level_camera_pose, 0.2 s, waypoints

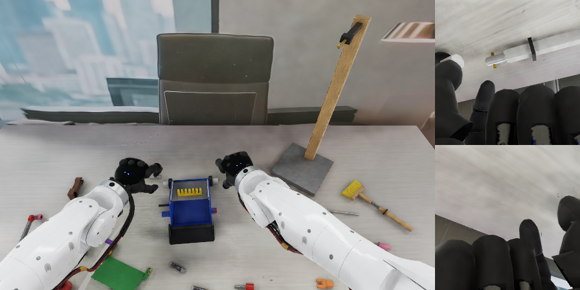R 26 655 488, -36 92 16, 2 18 -98, 26, tips -18 -129 193, -9 -162 192, -19 -117 104, -8 -115 99, 5 -116 88. L -185 652 470, 49 83 25, -10 -22 97, 25, tips -19 139 199, -13 166 192, -13 122 113, 1 121 103, 13 122 90. Camera 695, 0 73 69, 100 0 0
R507664372464592516502518402026t500500500i500500500m500500500r500500500l500500500 L454663367549583525490478597025t500500500i500500500m500500500r500500500l500500500

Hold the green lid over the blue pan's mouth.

R508664372465592516501518402028i500501500 L452663368549584525489477597028
